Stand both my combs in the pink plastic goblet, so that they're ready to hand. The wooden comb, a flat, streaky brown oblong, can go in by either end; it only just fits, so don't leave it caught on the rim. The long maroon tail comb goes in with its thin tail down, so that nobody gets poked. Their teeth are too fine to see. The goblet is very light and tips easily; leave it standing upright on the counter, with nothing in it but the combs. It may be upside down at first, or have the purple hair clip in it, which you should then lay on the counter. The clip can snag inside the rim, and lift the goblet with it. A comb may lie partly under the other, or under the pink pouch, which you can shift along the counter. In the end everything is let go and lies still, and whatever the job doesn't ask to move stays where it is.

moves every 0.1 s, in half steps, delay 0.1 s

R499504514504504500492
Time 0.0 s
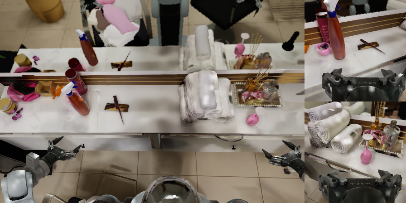C564 R611754316469558576593502536102e605717175 L384752325534558574591500459102e383720184

R501508530508506500492
R495516564516512505474e519504517
R496522592522518505478e531510529
R489528578516512505474
R487518562514508505486
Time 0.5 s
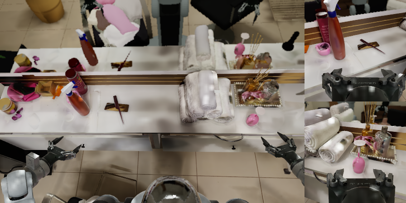C564 R612758332478547586597500525072e608720178 L384752325534558574591500459102e383720184

R495508534508506502492
R496504510
hold
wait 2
R500502506506500500500
R497506514510500502500
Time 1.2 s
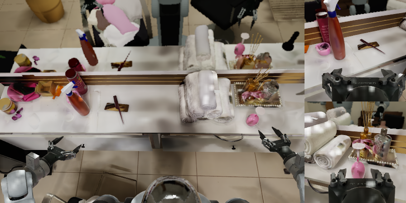C564 R610758336479542588597499523065e611724182 L384752325534558574591500459102e383720184

R497518528522500507490
R494524540532500507490
R494538546536502510485
R492538552540500512490
R490536554534500511489
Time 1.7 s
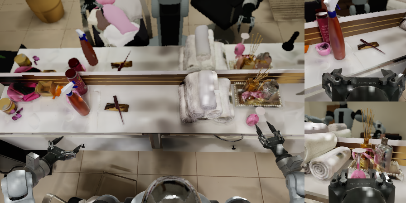C564 R608762346477513597597499523049e611733187 L384752325534558574591500459102e383720184

R492532556528500509493
R489516558516500505500
R491512558
R492498544
R495500528
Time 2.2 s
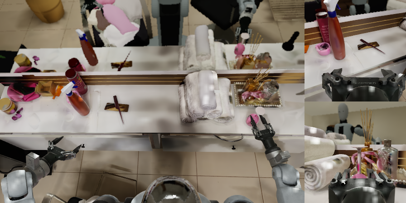C564 R606766359477500597597500523042e614743198 L384752325534558574591500459102e383720184

R499502512500500498460
R500502504500500498460
R502502500500500500468
R502502500500500500488
R500502500500500500492
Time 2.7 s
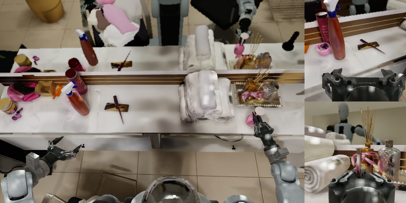C564 R606766361477500597597500523009e615744200 L384752325534558574591500459102e383720184

R500502500500500500492
R500502500500500500492
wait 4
R500480500
R500458500
R498440500505500478492
R498438500512500456492
R496446500517498441492
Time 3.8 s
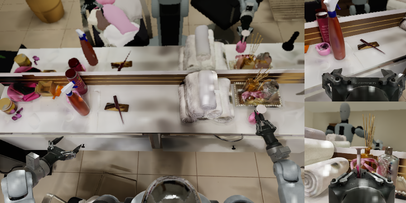C564 R606758361478500597596484522009e616741199 L384752325534558574591500459102e383720184

R496456500517498431492
R496464500517500427492
R496468500519500427492
R494476500517498429492
R496480500517498429492
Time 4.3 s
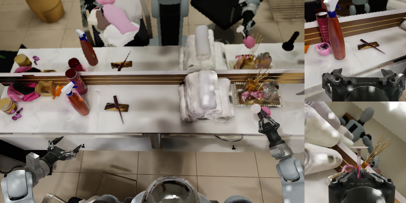C564 R606751361477501597564425516009e618737199 L384752325534558574591500459102e383720184

R496486500519498429492
R496494500517500429492
R496500500517500429492
R494500500517498429492
R496504500517498429492
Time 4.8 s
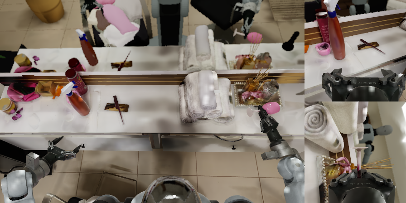C564 R605750361477500597502400501009e620735199 L384752325534558574591500459102e383720184

R498506500517500429492
R498510500517500429492
R496512500517500429492
R496520500515500429492
R496526498515498429492
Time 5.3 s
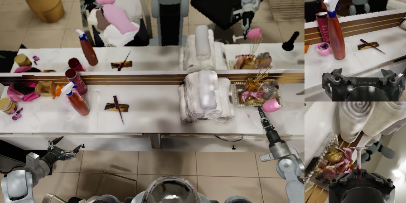C564 R606753361478500598439422486009e622731201 L384752325534558574591500459102e383720184

R496532498515498429492
R498540500515500429492
R498546500515500429492
R498550500515500429492
R498554500513500442492
